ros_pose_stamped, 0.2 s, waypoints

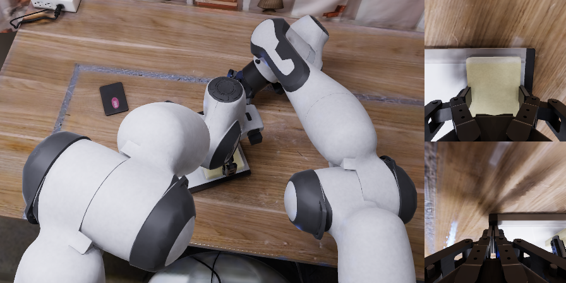R 678 68 33, -33 65 -69, -89 -45 0, 1. L 518 49 29, 0 0 -100, -90 -44 0, 62. Camera 20 7 1131, 44 6 -90, 13 -99 0
right_pose: {position: {x: 0.6783, y: 0.0681, z: 0.0333}, orientation: {x: -0.782, y: 0.483, z: 0.335, w: 0.206}}
right_gripper: {position: 0.0013}
left_pose: {position: {x: 0.5179, y: 0.0488, z: 0.0291}, orientation: {x: -0.849, y: 0.528, z: 0.001, w: 0.001}}
left_gripper: {position: 0.0621}

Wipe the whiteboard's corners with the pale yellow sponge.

right_pose: {position: {x: 0.6763, y: 0.0681, z: 0.0204}, orientation: {x: -0.782, y: 0.483, z: 0.335, w: 0.206}}
right_gripper: {position: 0.0003}
left_pose: {position: {x: 0.5180, y: 0.0493, z: 0.0283}, orientation: {x: -0.849, y: 0.529, z: 0.003, w: 0.001}}
left_gripper: {position: 0.0222}
